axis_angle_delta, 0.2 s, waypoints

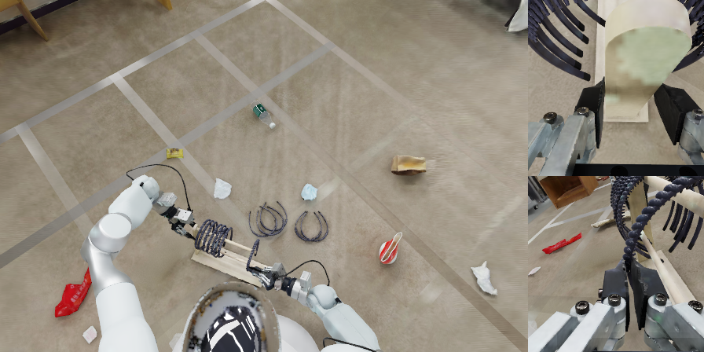R 320 11 212, 37 91 -20, 81 -42 -41, 5. L 456 232 164, -33 -56 -76, -93 34 16, 38. Camera 57 -30 1510, 45 0 -89, 3 -100 2

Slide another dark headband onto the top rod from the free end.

right position: 1.4 3.1 -1.1; rotation: -0.45 -0.89 0.00 4.6; gripper: 0.0
left position: 0.0 0.0 0.0; rotation: 0.91 0.19 -0.36 0.1; gripper: 0.0
